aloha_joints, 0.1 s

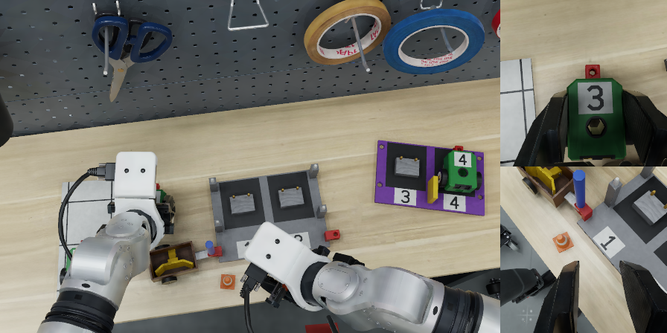R joints -43 -27 54 -7 43 48 -13, 233 23 65, 37 51 -78, 80 -59 0, 30. L joints -44 34 -30 26 -53 38 15, 344 171 37, 56 -7 -82, -11 -99 1, 40. Camera 107 55 787, 35 -3 -94, -10 -100 0
[-0.765, 0.601, -0.519, 0.453, -0.930, 0.668, 0.267, 0.49, -0.742, -0.477, 0.943, -0.119, 0.752, 0.836, -0.233, 0.37]

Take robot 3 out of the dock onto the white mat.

[-0.768, 0.594, -0.528, 0.502, -0.905, 0.627, 0.245, 0.35, -0.775, -0.412, 1.002, -0.081, 0.721, 0.829, -0.211, 0.37]
